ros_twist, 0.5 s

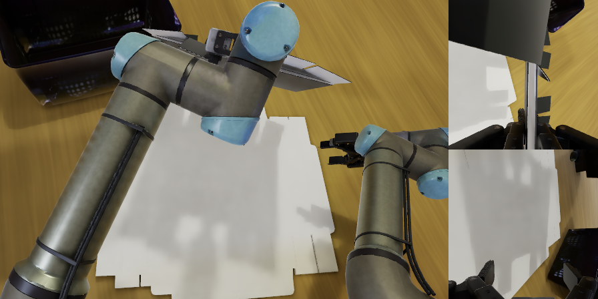R 538 -471 270, 23 74 -64, 18 61 77, 85. L 631 -197 523, 53 -15 -84, 80 -23 55, 9. Camera 136 -5 1114, 43 -18 -88, -8 -98 16

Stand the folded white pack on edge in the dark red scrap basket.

right_twist: {linear: {x: 0.000, y: 0.000, z: 0.000}, angular: {x: 0.00, y: 0.00, z: 0.00}}
right_gripper: {position: 0.085}
left_twist: {linear: {x: 0.046, y: 0.066, z: 0.134}, angular: {x: -0.04, y: -0.15, z: 0.16}}
left_gripper: {position: 0.000}
